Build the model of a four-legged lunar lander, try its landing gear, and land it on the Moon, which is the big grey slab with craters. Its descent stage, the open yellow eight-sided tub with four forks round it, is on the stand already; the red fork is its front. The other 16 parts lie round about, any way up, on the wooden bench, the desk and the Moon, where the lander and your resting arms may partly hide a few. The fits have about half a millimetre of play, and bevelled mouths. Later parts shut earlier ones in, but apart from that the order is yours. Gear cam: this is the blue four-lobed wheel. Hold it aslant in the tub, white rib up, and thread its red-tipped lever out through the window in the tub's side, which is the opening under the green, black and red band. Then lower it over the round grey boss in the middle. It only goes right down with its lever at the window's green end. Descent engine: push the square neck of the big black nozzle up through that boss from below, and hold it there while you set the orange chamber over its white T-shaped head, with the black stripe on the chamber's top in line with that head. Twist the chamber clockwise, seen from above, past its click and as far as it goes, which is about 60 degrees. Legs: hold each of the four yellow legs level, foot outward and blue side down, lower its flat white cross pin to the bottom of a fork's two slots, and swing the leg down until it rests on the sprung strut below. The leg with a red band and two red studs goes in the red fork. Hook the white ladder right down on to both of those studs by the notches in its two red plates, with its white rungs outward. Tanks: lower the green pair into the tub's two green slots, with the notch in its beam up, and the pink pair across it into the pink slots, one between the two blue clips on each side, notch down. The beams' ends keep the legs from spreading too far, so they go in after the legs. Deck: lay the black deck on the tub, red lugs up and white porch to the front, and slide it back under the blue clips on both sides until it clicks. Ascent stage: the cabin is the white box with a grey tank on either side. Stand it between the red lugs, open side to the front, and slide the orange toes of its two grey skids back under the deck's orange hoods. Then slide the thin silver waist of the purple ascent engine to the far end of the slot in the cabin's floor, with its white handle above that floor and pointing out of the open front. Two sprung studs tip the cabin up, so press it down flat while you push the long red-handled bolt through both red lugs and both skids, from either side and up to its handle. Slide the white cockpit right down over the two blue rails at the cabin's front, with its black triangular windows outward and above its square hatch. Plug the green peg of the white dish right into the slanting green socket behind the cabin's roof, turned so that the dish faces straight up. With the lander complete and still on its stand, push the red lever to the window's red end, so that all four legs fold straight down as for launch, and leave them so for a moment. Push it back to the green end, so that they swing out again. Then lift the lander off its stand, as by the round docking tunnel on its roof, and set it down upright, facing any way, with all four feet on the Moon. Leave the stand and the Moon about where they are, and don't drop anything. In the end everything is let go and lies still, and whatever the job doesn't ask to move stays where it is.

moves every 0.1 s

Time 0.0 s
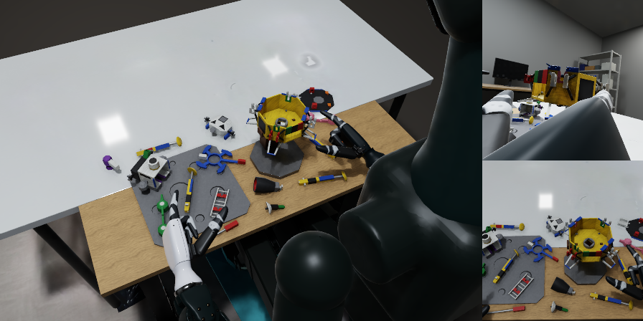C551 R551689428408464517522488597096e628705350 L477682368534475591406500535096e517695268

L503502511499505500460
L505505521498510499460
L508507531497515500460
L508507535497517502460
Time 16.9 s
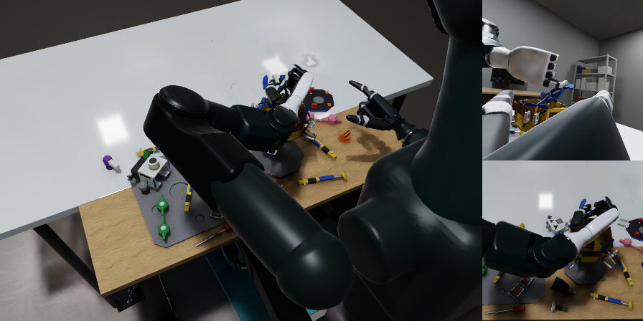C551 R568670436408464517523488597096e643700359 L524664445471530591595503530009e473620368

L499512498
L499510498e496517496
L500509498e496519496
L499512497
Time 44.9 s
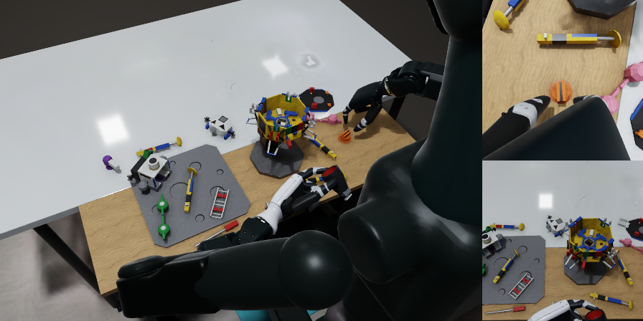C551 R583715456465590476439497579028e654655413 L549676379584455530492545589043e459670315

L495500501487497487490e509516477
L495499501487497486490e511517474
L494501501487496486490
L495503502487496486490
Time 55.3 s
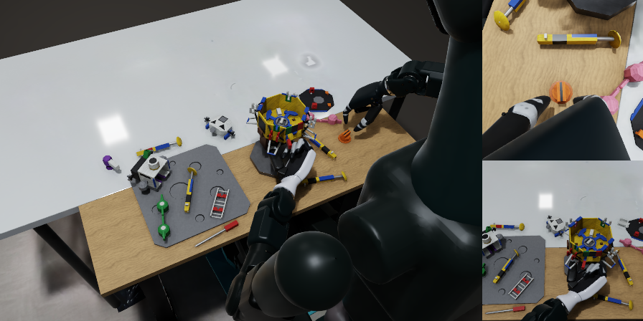C551 R583715455464590476439497579028e655651415 L529702433476492597594523525042e506698320

L501496501
L501497501
hold
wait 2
R497504498
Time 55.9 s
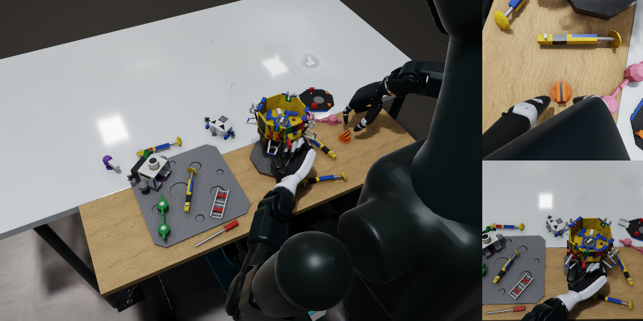C551 R583715456464590476439497579028e654651415 L529701433476492597594523525042e506698320

R495509495
R494512495
R495513494
R497510495
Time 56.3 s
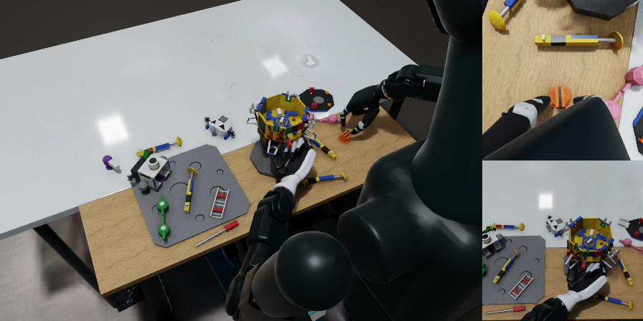C551 R582718454464590477439496579028e653653415 L529701433476492597594524525042e506698320

R498509497
R498509497
R497509496
R497510496
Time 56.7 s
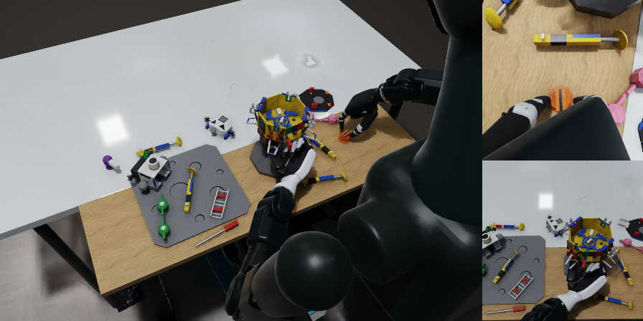C551 R581720454464590477439496579028e653654415 L529701433476492597594524525042e506698320

R498509496
R499507497
R499504498
R500502499
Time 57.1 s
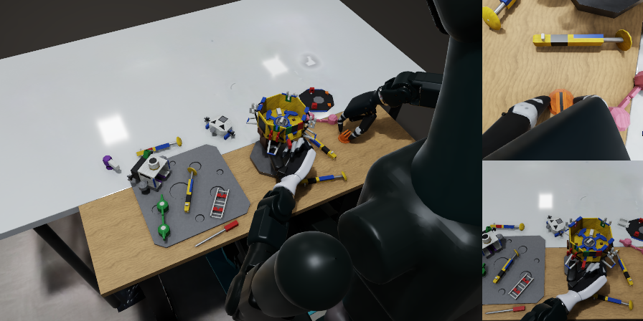C551 R580722453464590477439496579028e652655414 L529701433476492597594524525042e506698320

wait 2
R500502500
hold
R500501499500501500475
R500501499500501500475
R501501499499500500494
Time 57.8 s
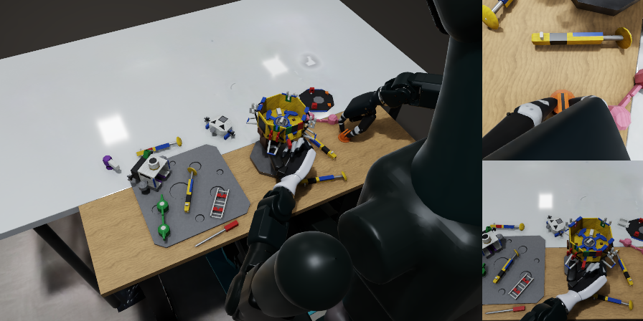C551 R580722453464590477440496580012e652656414 L529701433476492597594524525042e505698320

R500500500499500500494
R500500500500500500494
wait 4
R498486501
R497473502
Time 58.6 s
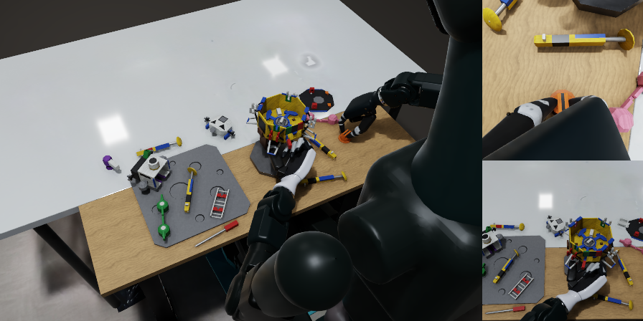C551 R580721452465590475439498579012e652655415 L529701433476492597594524525042e505698320

R496458505500496502494
R497449512501494503494
R495441513501492503494
R492437512500491504494
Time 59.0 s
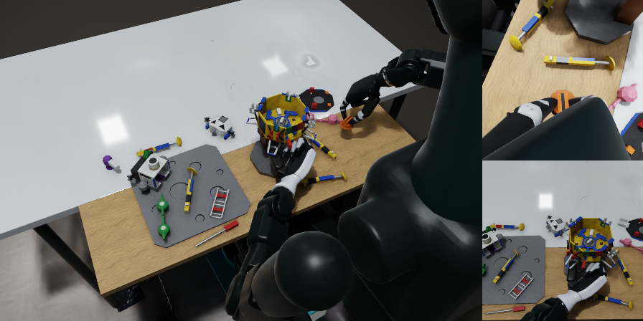C551 R578704452465588468432499573012e652646418 L529701433476492597594524525042e505698320

R481437508501489505494
R473440504501489505494
R465445497501488505494
R460449493501487504494
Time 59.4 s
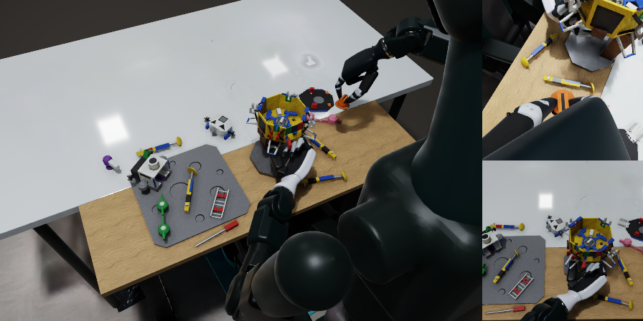C551 R570684452466586462422497563012e647638423 L529701433476492597594524525042e505698320

R457451488501486503494
R455451485502486502494
R452454482503487502494
R451457479503488501494
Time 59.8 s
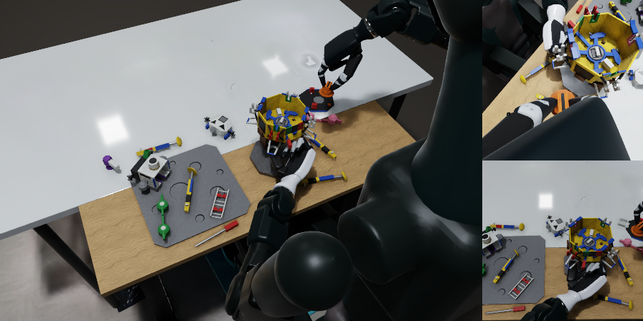C551 R556669446472586457413496549012e635631428 L529701433476492597594524525042e505698320

R454467478502490501494e464471509
R458476480503492501494e467473506
R462478483504494500494
R461487483504495501494
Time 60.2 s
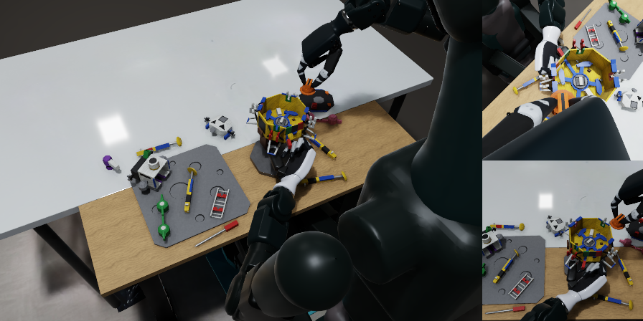C551 R541662439476587457409495541012e623623430 L529701433476492597594524525042e505698320

R463497482504496500494
R469504484503497499494e474492500
R481502489502497500494e485490500
R486502494
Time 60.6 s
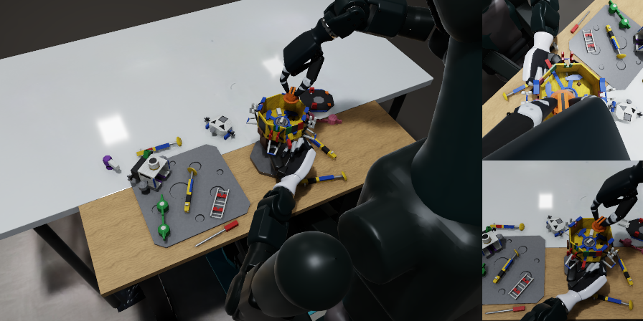C551 R532664434479589459407496538012e614622430 L529701433476492597594524525042e505698320

R489505497502500500494
R491510497
R491509496
R493506497501500500494
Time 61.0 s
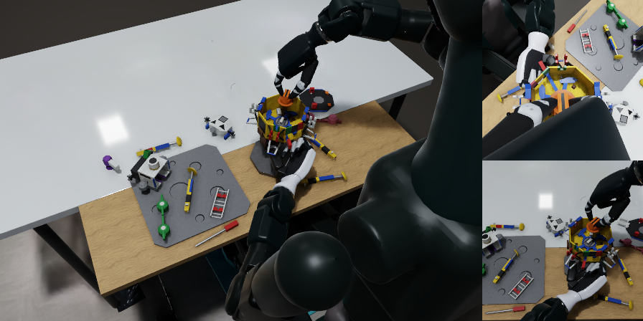C551 R529666433479590461408495538012e612622430 L529701433476492597594524525042e505698320

R496507499
R498507499
R500508499e501499500
R500509500e502499500
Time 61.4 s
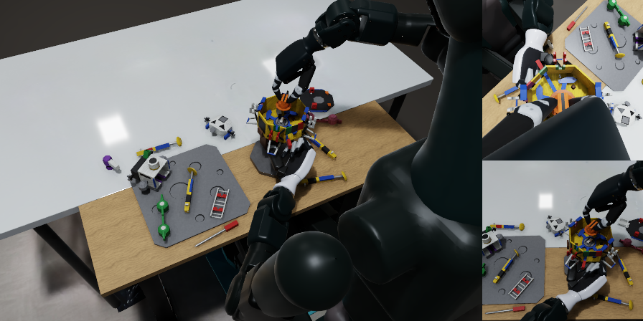C551 R528670433480590461408496538012e611623430 L529701433476492597594524525042e505698320

R500506501
hold
hold
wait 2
Re502485500
